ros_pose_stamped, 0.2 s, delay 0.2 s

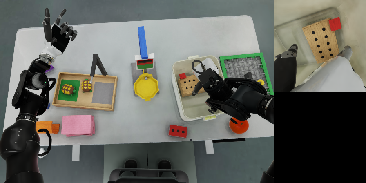R 453 -228 29, -4 -13 -99, 99 -10 -3, 91, tips 59 64 226, 67 179 212, 11 109 168, -6 123 161, -22 138 155. L 639 285 235, 62 -51 60, 63 -14 -77, 94, tips -70 60 227, -75 178 213, -16 105 170, 1 120 164, 17 134 159. Camera 160 -10 869, 29 5 -96, 1 -100 -5
right_pose: {position: {x: 0.4531, y: -0.2277, z: 0.0286}, orientation: {x: 0.739, y: 0.670, z: -0.058, w: 0.033}}
right_gripper: {position: 0.0913}
right_thumb: {thumb_x: 0.0585, thumb_y: 0.0644, thumb_z: 0.2261}
right_index: {index_x: 0.0667, index_y: 0.1792, index_z: 0.2117}
right_middle: {middle_x: 0.0108, middle_y: 0.1092, middle_z: 0.1679}
right_ring: {ring_x: -0.0058, ring_y: 0.1234, ring_z: 0.1611}
right_little: {little_x: -0.0224, little_y: 0.1377, little_z: 0.1553}
left_pose: {position: {x: 0.6394, y: 0.2848, z: 0.2347}, orientation: {x: -0.128, y: 0.430, z: -0.744, w: 0.495}}
left_gripper: {position: 0.0940}
left_thumb: {thumb_x: -0.0702, thumb_y: 0.0604, thumb_z: 0.2275}
left_index: {index_x: -0.0754, index_y: 0.1784, index_z: 0.2131}
left_middle: {middle_x: -0.0157, middle_y: 0.1052, middle_z: 0.1699}
left_ring: {ring_x: 0.0008, ring_y: 0.1202, ring_z: 0.1643}
left_little: {little_x: 0.0175, little_y: 0.1342, little_z: 0.1586}

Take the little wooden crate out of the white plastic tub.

right_pose: {position: {x: 0.4548, y: -0.2267, z: 0.0194}, orientation: {x: 0.739, y: 0.671, z: -0.058, w: 0.032}}
right_gripper: {position: 0.0941}
right_thumb: {thumb_x: 0.0582, thumb_y: 0.0646, thumb_z: 0.2262}
right_index: {index_x: 0.0666, index_y: 0.1791, index_z: 0.2118}
